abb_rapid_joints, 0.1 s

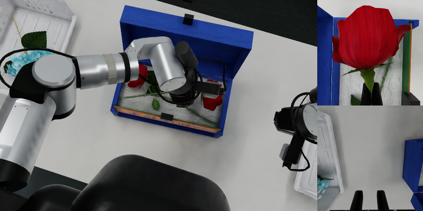R joints -48 -64 28 -93 -66 90 121, 382 -328 225, -1 1 -100, 0 100 1, 23. L joints -84 28 -75 -64 82 54 119, 412 -33 155, 4 -34 -94, -99 -12 0, 3. Camera 168 -9 1071, 19 6 -98, 30 -95 0
T_ROB_R: MoveAbsJ [-48.1,-64.1,27.5,-93.5,-66.5,89.6,121.2], vmax, fine, tool0;
T_ROB_R: g_MoveTo 22.9;
T_ROB_L: MoveAbsJ [-83.7,28.1,-75.1,-63.9,81.9,53.7,119.2], vmax, fine, tool0;
T_ROB_L: g_MoveTo 2.7;

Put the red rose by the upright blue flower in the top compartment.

T_ROB_R: g_MoveTo 23.9;
T_ROB_L: MoveAbsJ [-83.6,28.1,-75.5,-63.9,81.8,53.8,119.2], vmax, fine, tool0;
T_ROB_L: g_MoveTo 0.0;
